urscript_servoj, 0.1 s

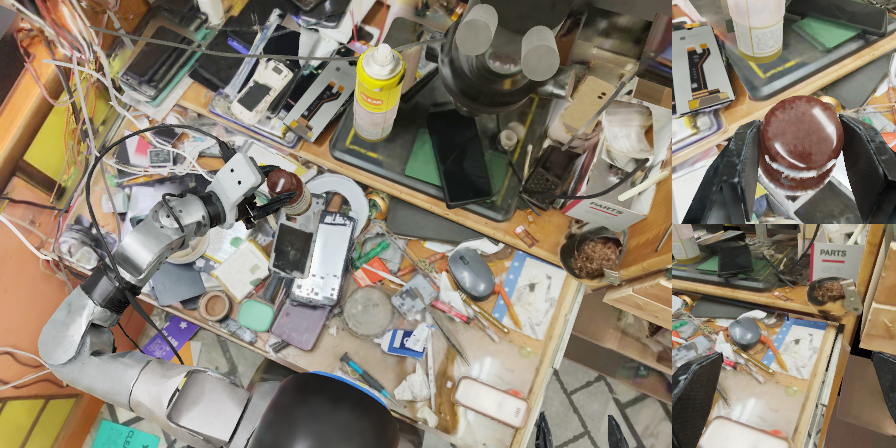R joints 17 -15 -72 -38 20 47 83, 163 -288 135, 90 35 -26, 35 -93 -5, 82. L joints 8 79 17 -21 -70 29 -22, 305 204 121, 74 -52 -43, -56 -83 3, 41. Camera 95 25 914, 23 10 -97, 41 -91 0
servoj([0.2955, -0.2568, -1.2565, -0.6706, 0.3558, 0.8127, 1.4436]) # right
rq_move(0) # right
servoj([0.1360, 1.3757, 0.2933, -0.3694, -1.2172, 0.5067, -0.3894]) # left
rq_move(129) # left

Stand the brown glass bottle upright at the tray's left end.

servoj([0.3008, 1.3371, 0.5008, -0.3450, -1.2077, 0.5058, -0.4206]) # left
rq_move(255) # left
